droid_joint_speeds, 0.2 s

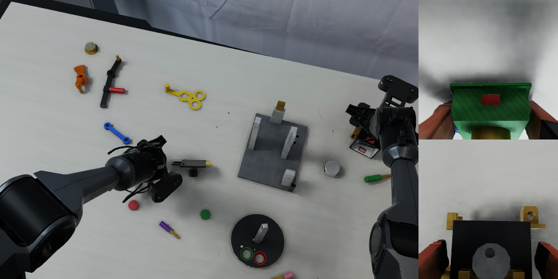R joints 2 141 -113 -12 42 26, 585 -311 50, 47 -15 -87, -31 -95 0, 77. L joints -20 117 -63 41 47 65, 363 234 18, 25 43 -87, -86 51 0, 57. Camera 68 -32 895, 41 10 -91, 25 -97 0

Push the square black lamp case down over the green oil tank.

[0.00, 0.05, -0.04, 0.00, -0.01, 0.00, 0.22, 0.00, 0.00, 0.00, 0.00, 0.00, 0.00, 0.83]
